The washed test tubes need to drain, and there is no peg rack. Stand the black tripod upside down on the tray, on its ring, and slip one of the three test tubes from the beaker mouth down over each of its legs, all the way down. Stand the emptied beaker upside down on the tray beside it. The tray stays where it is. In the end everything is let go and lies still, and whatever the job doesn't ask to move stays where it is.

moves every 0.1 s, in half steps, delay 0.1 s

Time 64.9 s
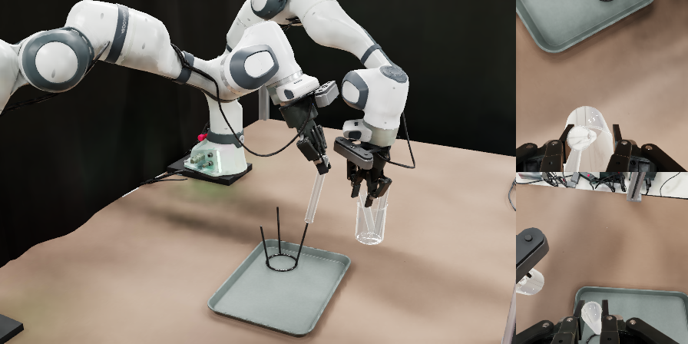C522 R538621553543589482465497406020e402549513 L567658590487599511442483580047e519541676

L507512487494504503500
L503508490
L501504490
L501498492
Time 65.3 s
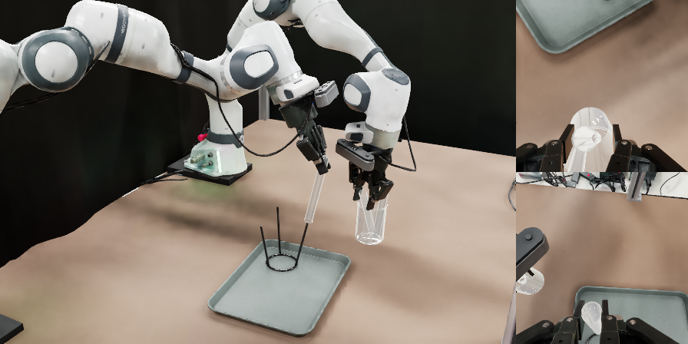C522 R537621553543589482465497406020e402549513 L568660589486599509444485581047e520542676

L501496494
L498496498
hold
hold
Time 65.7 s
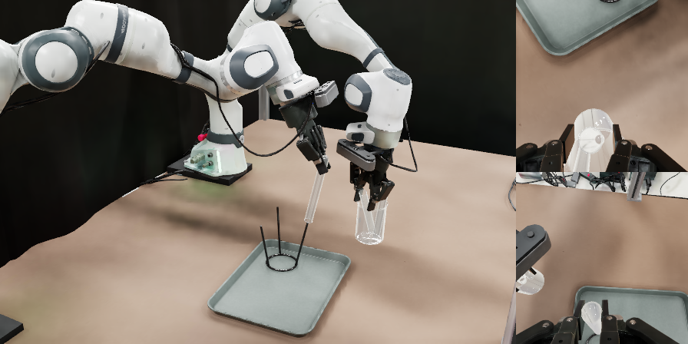C522 R537621553543589482465497406020e402549513 L568660588486599508444485581047e520542676

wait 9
R500506500
R498510500
R498516502
R498518502
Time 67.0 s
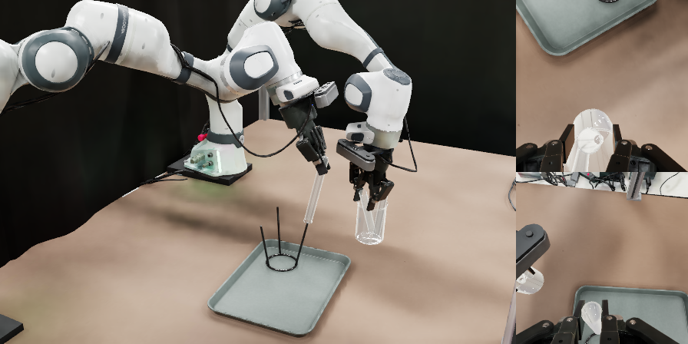C522 R537622553542589481465497406020e402549513 L568660589486599509444485581047e520542676

R500520502
R502520504
R502520504
R502520504
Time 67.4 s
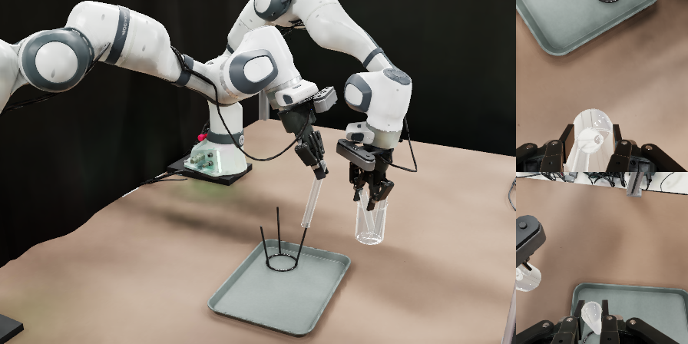C522 R536624553541589482466496406020e402549513 L568660589486599509444485581047e520542676

R502518504
R502518504
R502518504
R502518504
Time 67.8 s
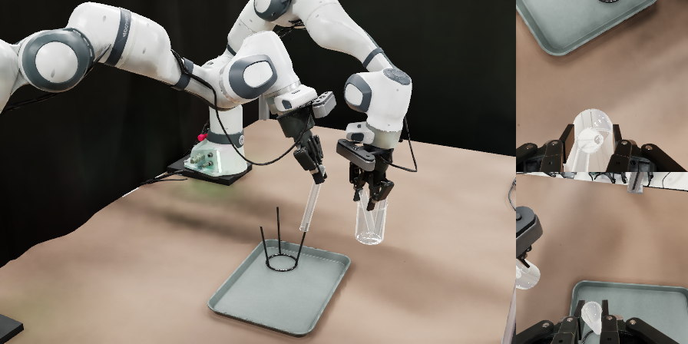C522 R535627553541589482466497406020e401549513 L568660589486599509444485581047e520542676

R502518504
R502518504
R504518504
R504520504
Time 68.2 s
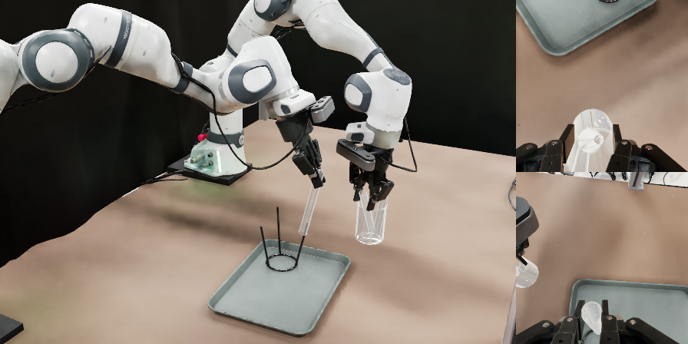C522 R535630553541590482466497406020e401549513 L568660589486599509444485581047e520542676

R504520504
R504520504
R504520504
R504520504
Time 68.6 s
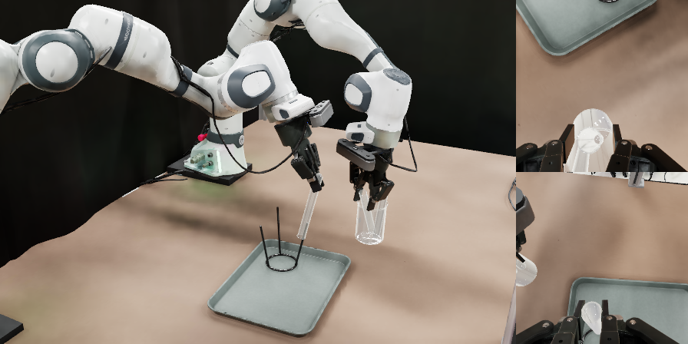C522 R534632553541590482466497406020e401549513 L568659589486599509444485581047e520542676

R506522505
R506522505
R506522505
R506522505
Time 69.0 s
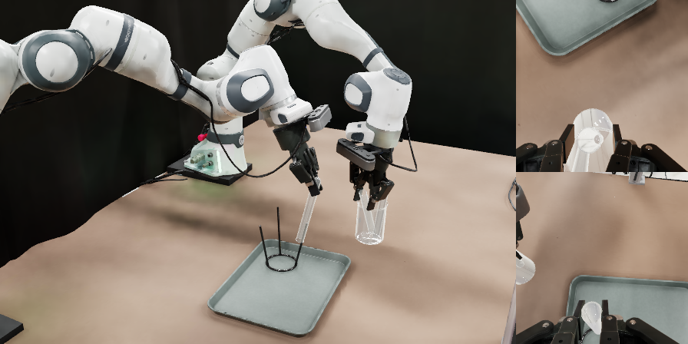C522 R533635553541590482466497406020e401549513 L568659589486599509444485581047e520542676

R507524507
R507524507
R507524507
R509526507
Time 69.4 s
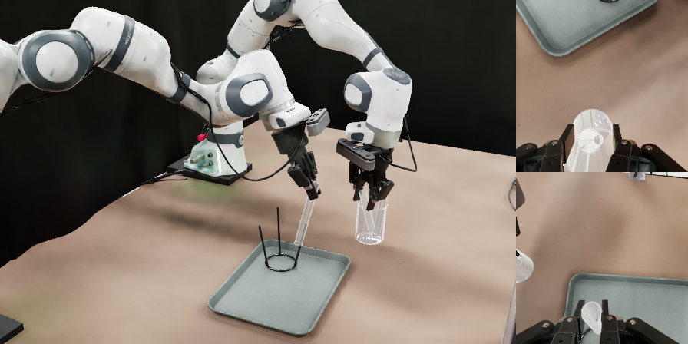C522 R532637554541590482466497406020e401549513 L568659589486599509444485581047e520542676

R510526505
R512526505
R512526505
R511526507
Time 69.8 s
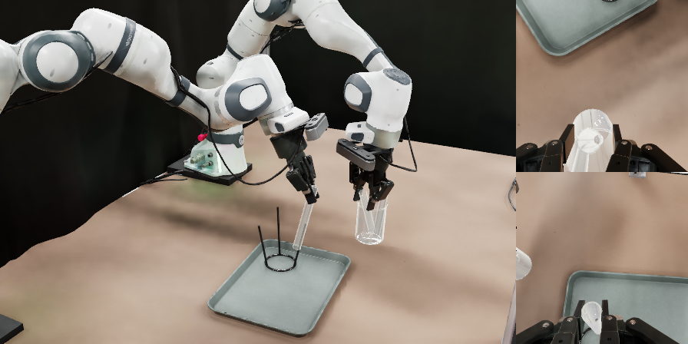C522 R531640554540590482466497406020e401549514 L568659589486599509444485581047e520542676

R511526507
R511526507
R512526505
R512526505
